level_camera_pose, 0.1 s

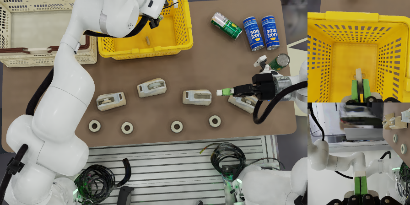R 248 1206 240, -100 0 -6, 0 100 0, 3. L 2 1151 500, 33 94 10, 29 0 -96, 7. Camera 1420, -1 99 17, 100 1 0
R562802310400500494500600500003 L501788375533594510529500404007

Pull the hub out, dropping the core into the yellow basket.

R562802310400500494500600500000 L501788375533594510529500404002
